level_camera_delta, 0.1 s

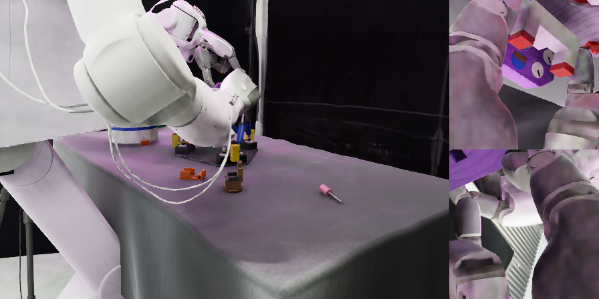R 1 68 1000, -22 16 96, -90 35 -26, 28, tips -50 -78 196, -47 -113 195, -27 -78 95, -8 -80 90, 11 -87 79. L -6 72 1086, 7 98 -18, 96 -1 29, 39, tips -53 71 195, -53 123 196, -30 81 94, -8 84 90, 10 90 79. Camera 267, 0 22 98, 100 0 0

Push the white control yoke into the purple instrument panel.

R501499499500500500502t500499500i500500500 L500500500500500500461t500499500i500500500
